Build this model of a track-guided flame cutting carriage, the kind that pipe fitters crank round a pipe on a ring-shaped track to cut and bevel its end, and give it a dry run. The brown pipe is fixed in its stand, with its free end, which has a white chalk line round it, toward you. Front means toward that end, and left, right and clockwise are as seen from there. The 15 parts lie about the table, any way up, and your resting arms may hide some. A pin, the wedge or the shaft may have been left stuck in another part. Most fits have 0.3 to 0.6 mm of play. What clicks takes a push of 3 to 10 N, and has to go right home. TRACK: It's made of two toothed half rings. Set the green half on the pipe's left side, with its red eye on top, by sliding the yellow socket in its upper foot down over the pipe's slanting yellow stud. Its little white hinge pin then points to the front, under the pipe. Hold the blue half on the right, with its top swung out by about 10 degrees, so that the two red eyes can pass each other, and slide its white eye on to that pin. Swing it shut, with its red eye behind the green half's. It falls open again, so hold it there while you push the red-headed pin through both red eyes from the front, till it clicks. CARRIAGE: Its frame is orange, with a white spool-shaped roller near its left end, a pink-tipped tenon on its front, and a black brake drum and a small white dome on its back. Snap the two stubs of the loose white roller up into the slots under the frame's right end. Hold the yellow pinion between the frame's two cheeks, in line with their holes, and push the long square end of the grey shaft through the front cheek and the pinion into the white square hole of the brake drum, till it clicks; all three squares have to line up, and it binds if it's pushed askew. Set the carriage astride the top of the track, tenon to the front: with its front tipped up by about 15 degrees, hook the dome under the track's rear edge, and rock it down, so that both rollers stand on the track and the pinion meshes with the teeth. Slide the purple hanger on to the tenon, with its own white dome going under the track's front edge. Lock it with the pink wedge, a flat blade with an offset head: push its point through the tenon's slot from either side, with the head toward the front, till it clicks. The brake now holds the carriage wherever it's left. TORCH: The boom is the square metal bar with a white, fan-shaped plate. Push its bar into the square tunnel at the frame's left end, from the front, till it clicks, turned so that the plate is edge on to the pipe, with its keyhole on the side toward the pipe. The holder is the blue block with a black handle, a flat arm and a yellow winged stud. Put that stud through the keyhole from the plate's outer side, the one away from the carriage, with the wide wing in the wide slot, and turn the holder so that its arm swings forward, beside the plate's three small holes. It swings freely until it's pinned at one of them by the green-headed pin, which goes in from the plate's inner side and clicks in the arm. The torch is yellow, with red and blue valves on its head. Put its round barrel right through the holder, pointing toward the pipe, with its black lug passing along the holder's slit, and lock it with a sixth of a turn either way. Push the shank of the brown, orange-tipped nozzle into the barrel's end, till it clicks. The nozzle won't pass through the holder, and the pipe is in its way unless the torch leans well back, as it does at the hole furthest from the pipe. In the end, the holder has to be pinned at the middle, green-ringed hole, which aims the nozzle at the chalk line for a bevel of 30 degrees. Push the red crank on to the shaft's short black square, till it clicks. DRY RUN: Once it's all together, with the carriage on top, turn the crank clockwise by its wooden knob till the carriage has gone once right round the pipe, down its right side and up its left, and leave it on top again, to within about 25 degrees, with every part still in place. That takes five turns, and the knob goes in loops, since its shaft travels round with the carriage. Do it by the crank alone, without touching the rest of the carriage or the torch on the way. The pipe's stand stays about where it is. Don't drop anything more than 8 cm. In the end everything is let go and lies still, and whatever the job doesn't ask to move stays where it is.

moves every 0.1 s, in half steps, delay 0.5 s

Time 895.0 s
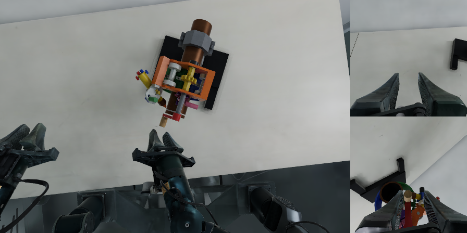C588 R486620242470567568422442523036 L417606247493566575600502508034

R500496486
R500490472
R504480476
R509474486503502500500
R511468500507498499500
R511462511511496497500
R508454523518490493500
R508450534524486490500
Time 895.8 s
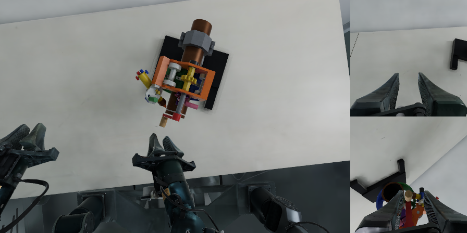C588 R486619238470567568422442522036 L417606247493566575600502508034

R508444545531482486500
R510438555537478483500
R507442555540476480500
R503446551540476477500
R500456548538478473500
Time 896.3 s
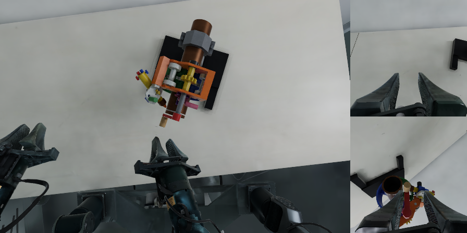C588 R489614238470564570420443518036 L417606247493566575600502508034

R500462545538480470500
R497468542537482469500
R494472540538484468500
R493484527527490476500
R491498517514494486500
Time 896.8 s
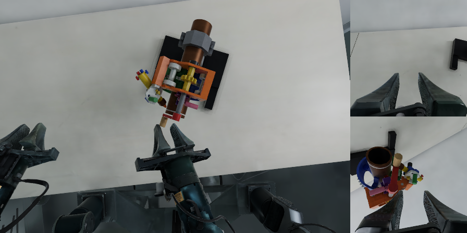C588 R491604247467551580412452494036 L417606247493566575600502508034

R494506511506496492500
R496508507503498494500
R496508507503498494500
R496506507501498496500
R497506506
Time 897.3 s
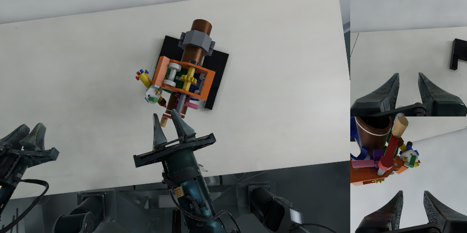C588 R491597253467538586407469478036 L417606247493566575600502508034

R497504503
hold
hold
hold
hold
